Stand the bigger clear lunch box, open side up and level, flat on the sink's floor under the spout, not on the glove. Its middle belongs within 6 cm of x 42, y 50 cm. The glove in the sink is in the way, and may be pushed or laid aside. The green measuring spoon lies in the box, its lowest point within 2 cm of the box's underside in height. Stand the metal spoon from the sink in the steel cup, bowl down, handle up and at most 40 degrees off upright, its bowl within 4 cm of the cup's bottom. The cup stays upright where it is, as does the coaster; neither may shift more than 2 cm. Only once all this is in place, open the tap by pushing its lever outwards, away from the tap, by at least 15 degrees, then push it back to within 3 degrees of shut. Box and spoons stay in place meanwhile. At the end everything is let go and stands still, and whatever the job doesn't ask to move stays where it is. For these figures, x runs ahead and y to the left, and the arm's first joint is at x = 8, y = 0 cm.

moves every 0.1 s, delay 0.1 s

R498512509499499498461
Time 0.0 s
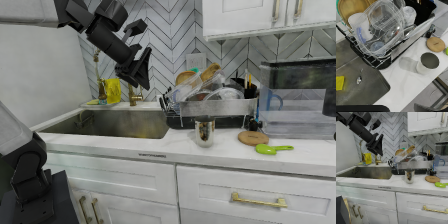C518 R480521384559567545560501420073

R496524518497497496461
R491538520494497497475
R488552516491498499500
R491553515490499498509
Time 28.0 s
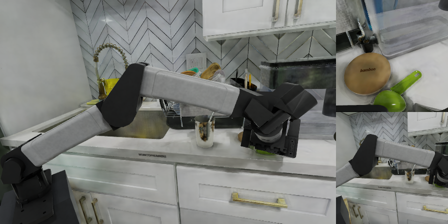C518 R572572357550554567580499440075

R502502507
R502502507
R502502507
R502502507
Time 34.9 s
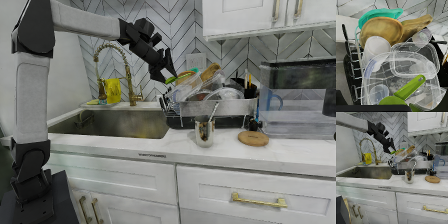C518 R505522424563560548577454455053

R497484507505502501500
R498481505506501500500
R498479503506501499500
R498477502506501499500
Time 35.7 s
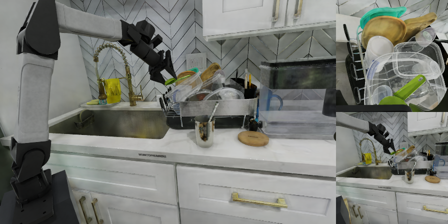C518 R505523426563562548577456455053

R499482501505500498500
R498488499503500499500
R498489499
R498489499
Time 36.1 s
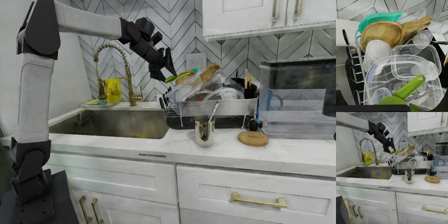C518 R505521426563560548577457453053

R498490499
R498493499
R499497500
hold
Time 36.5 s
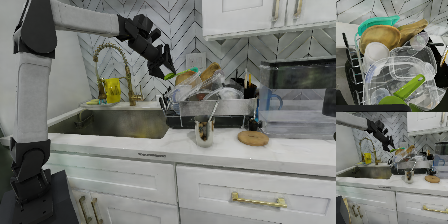C518 R505518426564558549576457452053

R500502501
R500503500
R500503500
R500503500
R500503500
R500503500
R500503500
R500503500
R507515503
R513525505500499500500
R516534506
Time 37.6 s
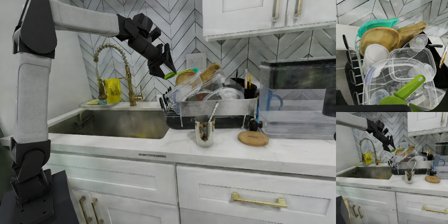C518 R506517427565556551576457451053

R511544502495499503500
R512550497493500504500
R514548495493501503500
R513544495494501503500
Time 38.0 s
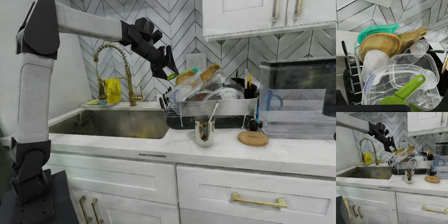C518 R508520430566553554575457451053

R512541494494501503500
R510539494494500504500
R510539493494500504500
R510538493494500503500
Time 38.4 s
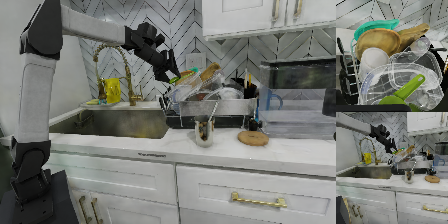C518 R510524430566553554575456451053

R509539493494501503500
R508539493494501504500
R507537493494501504500
R506534492494501504500
